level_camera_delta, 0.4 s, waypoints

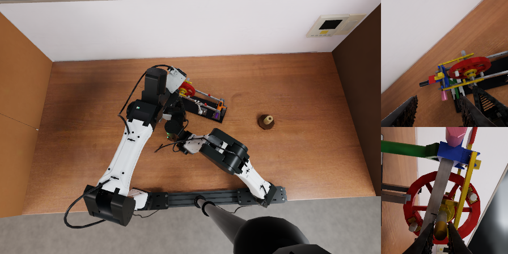R -46 820 401, 10 3 99, -11 -99 5, 12. L -80 656 389, 16 62 77, 77 41 -49, 40. Camera 949, 0 95 31, 100 0 0

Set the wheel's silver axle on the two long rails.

R496497502500500500488 L500500500500500500499
